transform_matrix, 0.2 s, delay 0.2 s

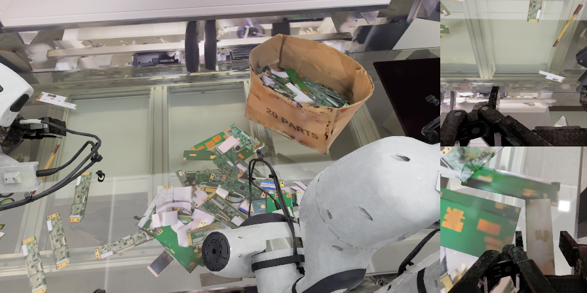R 166 -139 38, 14 -52 -85, -98 -17 -6, 46. L 350 362 388, 47 1 -88, -2 100 0, 88. Camera -68 42 950, 54 -5 -84, -9 -100 0
right matrix: 0.117 -0.983 0.140 0.166 -0.839 -0.173 -0.515 -0.139 0.531 -0.058 -0.845 0.038; gripper: 0.046
left matrix: -0.884 -0.019 0.467 0.350 -0.018 1.000 0.006 0.362 -0.467 -0.003 -0.884 0.388; gripper: 0.088

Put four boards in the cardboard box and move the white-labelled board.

right matrix: 0.116 -0.983 0.139 0.167 -0.842 -0.172 -0.512 -0.141 0.528 -0.058 -0.848 0.033
